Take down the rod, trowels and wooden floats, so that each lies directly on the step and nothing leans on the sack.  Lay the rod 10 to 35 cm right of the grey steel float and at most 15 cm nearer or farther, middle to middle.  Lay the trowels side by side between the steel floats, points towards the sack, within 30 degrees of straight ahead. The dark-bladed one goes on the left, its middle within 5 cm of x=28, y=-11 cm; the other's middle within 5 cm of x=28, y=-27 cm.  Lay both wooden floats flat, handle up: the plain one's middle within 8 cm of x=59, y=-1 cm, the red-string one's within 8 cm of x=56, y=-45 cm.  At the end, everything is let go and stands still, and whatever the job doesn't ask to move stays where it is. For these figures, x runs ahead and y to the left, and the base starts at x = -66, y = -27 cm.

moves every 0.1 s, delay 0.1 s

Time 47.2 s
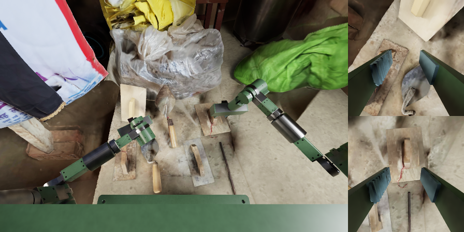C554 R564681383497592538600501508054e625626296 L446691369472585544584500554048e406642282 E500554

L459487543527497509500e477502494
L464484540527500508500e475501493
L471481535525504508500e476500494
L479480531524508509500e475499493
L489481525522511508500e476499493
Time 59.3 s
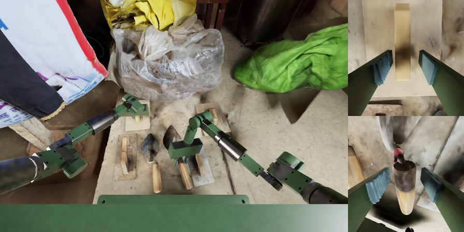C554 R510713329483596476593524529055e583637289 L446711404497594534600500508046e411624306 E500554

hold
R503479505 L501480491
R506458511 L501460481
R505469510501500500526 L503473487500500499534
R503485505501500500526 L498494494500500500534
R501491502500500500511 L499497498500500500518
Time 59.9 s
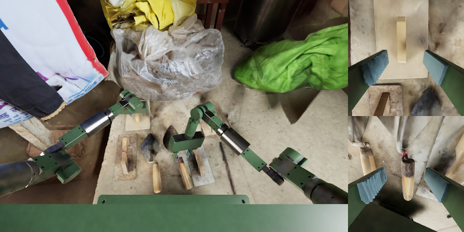C554 R510701332483596476592524529075e585635292 L447700399498594535600499507071e406627304 E500554

R501492502 L500497498
R501493503 L500497498
R501494502 L500498499
R501494502 L500499499
R501495501 L500498499
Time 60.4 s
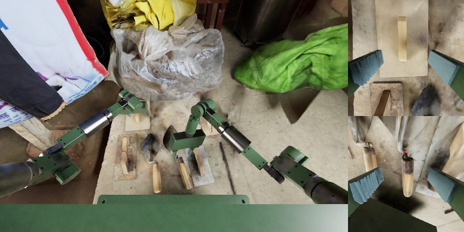C554 R511698332483596476593524530081e585634293 L447699399498594534600499508080e405628303 E500554

R500496501 L500498499
R500496501 L500499499
R501496502 L500499499
R501496501 L500499499
R500496501 L499499499
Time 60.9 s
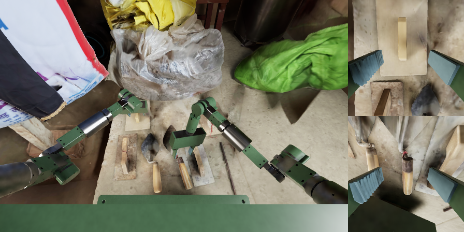C554 R511695333483596476593524530081e586634294 L447698398498594534600499508080e405628303 E500554

R500496501 L499499499
R500496501 L500499499
R501496502 L500498499
R501496502 L500498499
R500496501 L500499499
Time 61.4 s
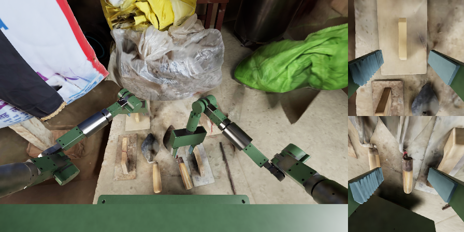C554 R512693334483596476593524530081e586633295 L447697398498594535600499508080e404628303 E500554

R500497501
hold
hold
hold
hold
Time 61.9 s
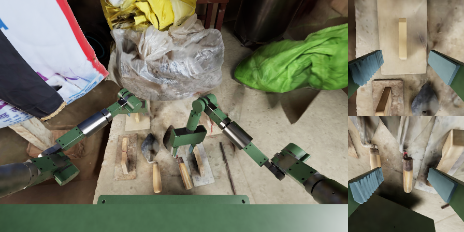C554 R512692334483596476593524529081e586633295 L447696398498594534600499508080e404628302 E500554

hold
hold
hold
hold
hold
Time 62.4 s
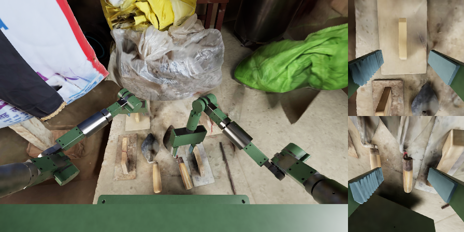C554 R512692334483596476593524529081e586633295 L447696398498594534600499508080e404628302 E500554

hold
hold
hold
hold
hold
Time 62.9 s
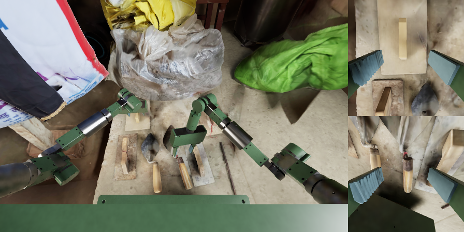C554 R512692334483596476593524529081e586633295 L447696398498594534600499508080e404628302 E500554

done
